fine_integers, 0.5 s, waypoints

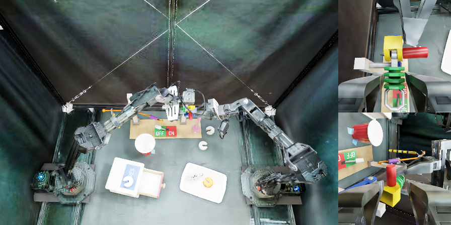R 258 -112 303, -3 91 -42, -2 42 91, 32. L 281 -56 286, 11 -53 -84, -99 -3 -11, 30. Camera -210 14 1242, 45 -1 -89, 1 -100 2
25762,-11193,30332,454,-26370,-16862,3227,28097,-5593,28620,19434,-19358,6759,2984

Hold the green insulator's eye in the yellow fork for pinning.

25227,-11970,30280,428,-26201,-16671,3170,28096,-5583,28638,19434,-19361,6760,1626
